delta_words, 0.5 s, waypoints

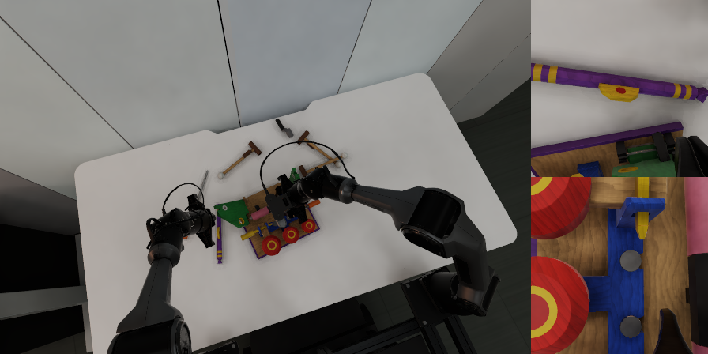R 52 850 187, -36 93 -1, -44 -16 89, 46. L -156 822 138, 19 95 24, -38 -15 91, 0. Camera 916, 0 95 31, 100 0 0

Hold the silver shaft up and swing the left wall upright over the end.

R left 11 down 17 tipaway 1 tipleft 1 close 1 L right 0
